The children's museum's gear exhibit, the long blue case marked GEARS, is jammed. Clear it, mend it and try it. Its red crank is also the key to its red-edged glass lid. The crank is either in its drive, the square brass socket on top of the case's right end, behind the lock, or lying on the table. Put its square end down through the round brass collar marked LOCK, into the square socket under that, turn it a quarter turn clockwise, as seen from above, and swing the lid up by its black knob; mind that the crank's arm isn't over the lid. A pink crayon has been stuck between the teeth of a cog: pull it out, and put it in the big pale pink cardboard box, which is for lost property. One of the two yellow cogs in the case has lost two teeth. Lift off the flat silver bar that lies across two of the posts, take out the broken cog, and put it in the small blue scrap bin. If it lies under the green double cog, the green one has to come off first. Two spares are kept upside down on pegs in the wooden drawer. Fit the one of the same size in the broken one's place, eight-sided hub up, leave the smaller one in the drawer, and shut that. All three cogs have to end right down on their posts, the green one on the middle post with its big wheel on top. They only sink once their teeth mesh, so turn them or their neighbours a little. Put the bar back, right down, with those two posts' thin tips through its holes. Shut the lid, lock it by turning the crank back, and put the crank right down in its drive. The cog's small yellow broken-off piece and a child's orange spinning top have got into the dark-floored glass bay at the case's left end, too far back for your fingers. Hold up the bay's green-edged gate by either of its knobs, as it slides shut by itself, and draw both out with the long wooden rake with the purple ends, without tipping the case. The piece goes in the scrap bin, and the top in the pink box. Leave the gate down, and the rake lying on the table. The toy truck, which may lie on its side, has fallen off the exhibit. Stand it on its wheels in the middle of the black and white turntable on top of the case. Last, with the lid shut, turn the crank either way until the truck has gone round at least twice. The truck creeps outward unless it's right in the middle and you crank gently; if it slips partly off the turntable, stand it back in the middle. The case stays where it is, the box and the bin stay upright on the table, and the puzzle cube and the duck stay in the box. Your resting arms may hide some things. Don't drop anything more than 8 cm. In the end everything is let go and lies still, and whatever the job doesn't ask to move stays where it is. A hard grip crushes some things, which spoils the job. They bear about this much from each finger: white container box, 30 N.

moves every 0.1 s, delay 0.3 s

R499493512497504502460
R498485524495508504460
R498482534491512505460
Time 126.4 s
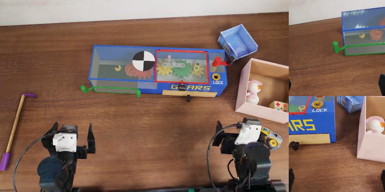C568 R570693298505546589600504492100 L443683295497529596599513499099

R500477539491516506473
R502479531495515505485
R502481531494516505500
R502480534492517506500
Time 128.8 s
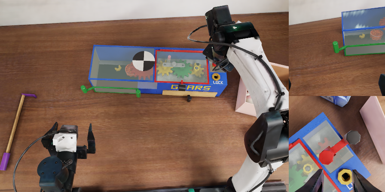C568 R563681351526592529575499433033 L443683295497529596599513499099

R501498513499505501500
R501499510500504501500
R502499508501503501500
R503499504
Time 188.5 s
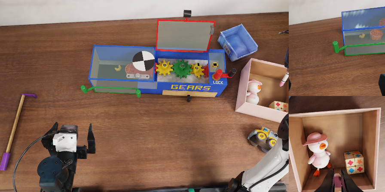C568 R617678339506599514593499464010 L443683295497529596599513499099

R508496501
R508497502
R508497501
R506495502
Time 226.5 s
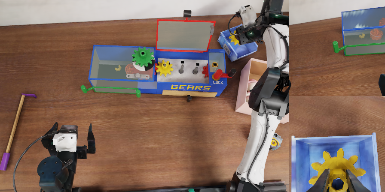C568 R593709396484586549594498535020 L443683295497529596599513499099

R499529495495499502490
R498527496495499502490
R497526496495498502490
R497526496495498502490
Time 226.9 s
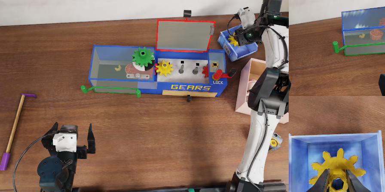C568 R593712396483586547593498536020 L443683295497529596599513499099

R497524496495499502490
R497522496496499502490
R497518497497499502490
R498511498
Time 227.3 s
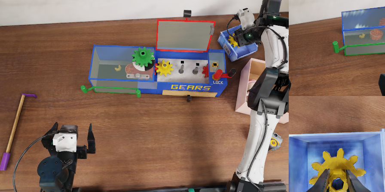C568 R593713396483587546593499536020 L443683295497529596599513499099

R498506499
R499503499
hold
hold
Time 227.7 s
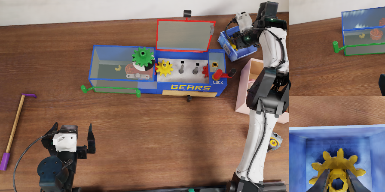C568 R592718395482588544593501537020 L443683295497529596599513499099

hold
R500501499499500500516
R500501499499500500516
R501500500500500500510
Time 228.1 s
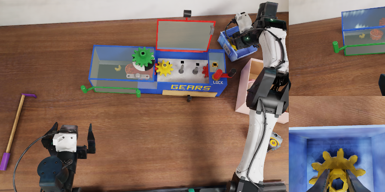C568 R592718395481588544593501537020 L443683295497529596599513499099

hold
hold
hold
hold
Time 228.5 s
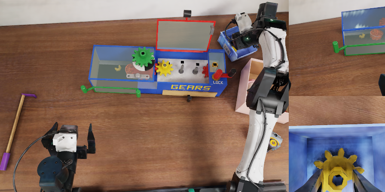C568 R592718395481588544593502537034 L443683295497529596599513499099

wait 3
R504484496503503503500
R507467491505506506500
R507451488508508507500
R505430492513509505500
R494423489515508504500
R483427479513506505500
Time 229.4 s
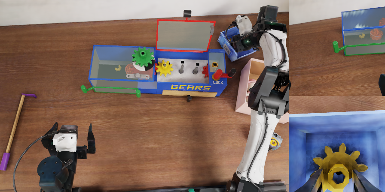C568 R593720392479588543593505535034 L443683295497529596599513499099

R477442469508506504500
R476455465505506503500
R477464463503506501500
R481473475503504500500
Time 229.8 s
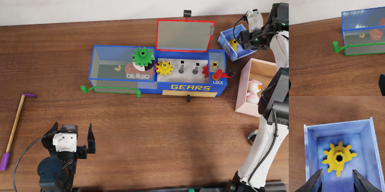C568 R593703388479581555596504529034 L443683295497529596599513499099

R482471475503505500500
R483470470504505500500
R481467463504506501500
R485468475505505500500
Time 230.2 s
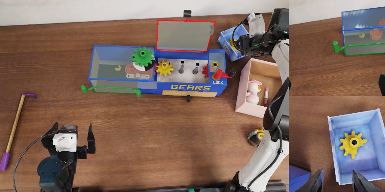C568 R588695377480579558597507525034 L443683295497529596599513499099

R485469475505505500500
R483473470504505500500
R480473461503505501500
R485474474504504500500
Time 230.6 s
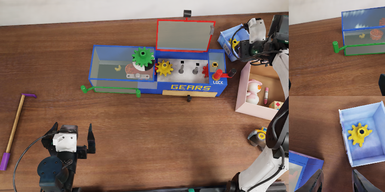C568 R584689368481578560597507522034 L443683295497529596599513499099

R486475473503505501500
R484480467501505501500
R481481458500506502500
R485480468501505501500
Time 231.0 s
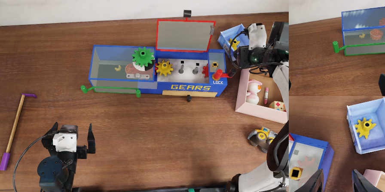C568 R580684359481577562598508519034 L443683295497529596599513499099

R486479468502505501500
R485481465502506501500
R482481458501506501500
R482477459503507501500
